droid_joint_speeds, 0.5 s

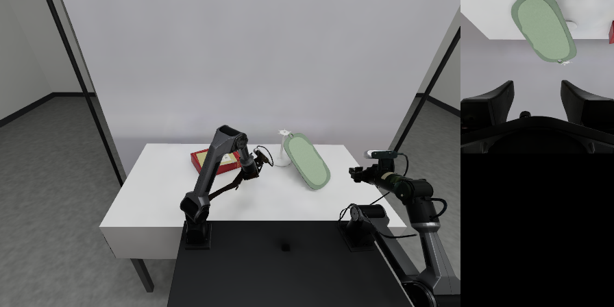R joints -3 4 -31 1 61 -1, 109 -296 324, 89 4 -46, -4 100 1, 59. L joints -45 125 -52 -51 -49 73, 418 80 116, 89 -5 -45, 40 57 72, 72. Camera -506 172 833, 81 1 -58, 2 -100 0

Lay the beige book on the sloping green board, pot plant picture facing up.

[0.00, 0.00, 0.00, 0.00, 0.00, 0.00, 0.40, 0.00, 0.07, -0.02, -0.36, -0.22, 0.77, 0.27]
